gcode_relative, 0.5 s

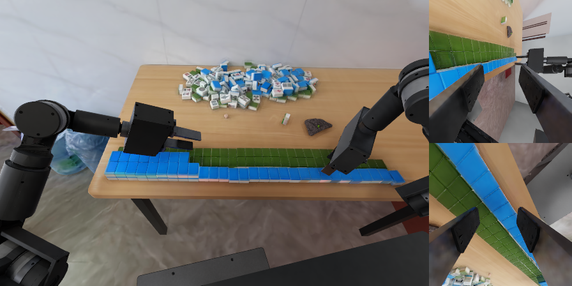R 388 -414 82, 4 5 -100, -68 73 1, 50. L 490 -28 160, -3 -89 -45, -17 -44 88, 46. Base. Head -12 52. Camera 149 -17 589, 60 -13 -79, -20 -98 1

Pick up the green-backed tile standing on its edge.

T1 G91 G1 X0.0 Y0.0 Z0.0 A0.0 B0.0 C0.0 S49.4
T2 G91 G1 X0.0 Y0.0 Z0.0 A0.0 B0.0 C0.0 S45.4
M100 (base) 23.9 -7.7 0.9
